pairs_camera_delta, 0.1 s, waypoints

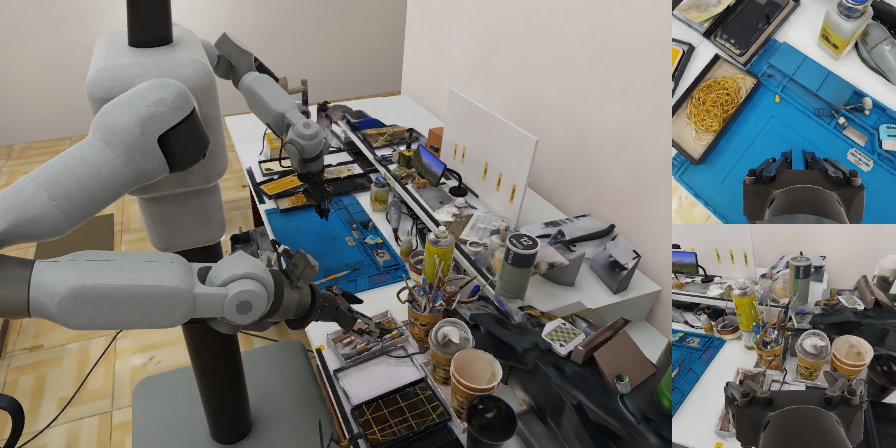R 72 168 889, 68 25 69, 55 46 -70, 89. L -35 -19 1453, 16 68 72, 82 31 -48, 17. Camera 852, -1 -82 -57

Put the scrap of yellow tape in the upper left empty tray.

L: position x=+12 y=-31 z=+46 rotation rx=+0.6 ry=+8.7 rz=+6.3 grip=+1
